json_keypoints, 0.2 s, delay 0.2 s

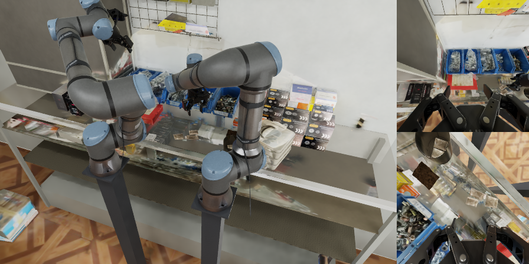R 411 -34 116, 0 -1 -100, -71 70 0, 68. L 383 333 421, 49 -2 -87, 0 -100 2, 87. Camera -696 -447 978, 72 26 -65, 34 -94 0
{"right": {"points": [411.5, -32.9, 235.8, 442.3, -64.5, 115.9, 379.8, -3.1, 115.7]}, "left": {"points": [324.9, 335.2, 525.9, 383.5, 279.5, 422.3, 383.4, 387.0, 420.2]}}

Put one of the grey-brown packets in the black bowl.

{"right": {"points": [374.5, -35.1, 173.0, 393.5, -75.4, 53.1, 354.8, 3.7, 52.8]}, "left": {"points": [324.9, 335.2, 525.9, 383.6, 279.5, 422.3, 383.4, 387.0, 420.2]}}
